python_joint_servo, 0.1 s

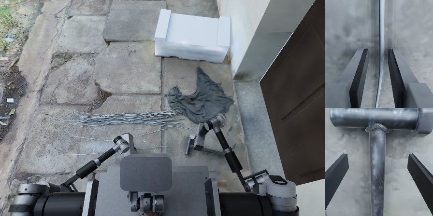R joints 117 -76 -115 -84 28 99 -52, 412 -238 119, 2 9 -100, 97 -23 0, 46. L joints -92 -83 140 -90 -9 73 -147, 395 176 17, 10 -19 -98, 99 16 7, 15. Camera -27 -42 1412, 47 2 -88, 0 -100 -2
right.servo_j([2.042, -1.328, -2.016, -1.462, 0.484, 1.737, -0.909])
right.gripper.move(0.046)
left.servo_j([-1.604, -1.441, 2.446, -1.568, -0.156, 1.280, -2.573])
left.gripper.move(0.015)

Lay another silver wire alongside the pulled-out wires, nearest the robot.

right.servo_j([2.045, -1.332, -2.019, -1.450, 0.476, 1.740, -0.901])
right.gripper.move(0.047)
left.servo_j([-1.610, -1.432, 2.445, -1.665, -0.163, 1.372, -2.587])
left.gripper.move(0.058)
